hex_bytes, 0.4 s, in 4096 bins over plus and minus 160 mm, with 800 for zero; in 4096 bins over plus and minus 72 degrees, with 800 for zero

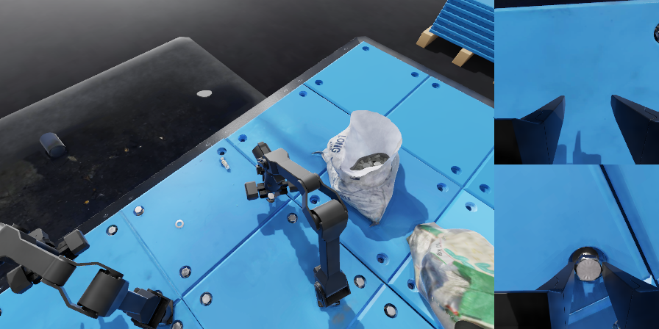R 71 928 454, 0 100 1, 98 0 19, 24. L -542 818 185, -11 99 4, 74 6 67, 44. Camera 944, -2 84 54, 100 2 0

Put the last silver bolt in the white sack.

82C7E171E80481E8257D48008008008008008007DF
